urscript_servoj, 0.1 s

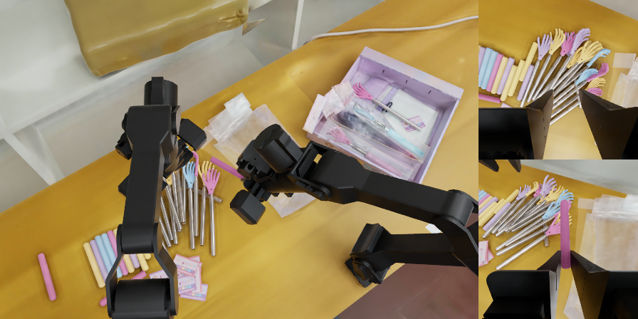R joints 23 62 36 -24 -1 0, 271 -112 106, 58 27 -77, 40 -91 -1, 9. L joints -32 115 106 -73 -5 -50, 360 24 132, 15 1 -99, 32 -95 3, 33. Camera -25 108 917, 38 -25 -89, -56 -83 0
servoj([0.3957, 1.0875, 0.6283, -0.4240, -0.0200, -0.0074]) # right
rq_move(229) # right
servoj([-0.5542, 2.0140, 1.8486, -1.2823, -0.0913, -0.8749]) # left
rq_move(156) # left

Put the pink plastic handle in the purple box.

servoj([0.1196, 0.9577, 0.6049, -0.5686, -0.1089, -0.1142]) # right
rq_move(255) # right
servoj([-0.5079, 1.7754, 1.5671, -1.1009, -0.1772, -0.5675]) # left
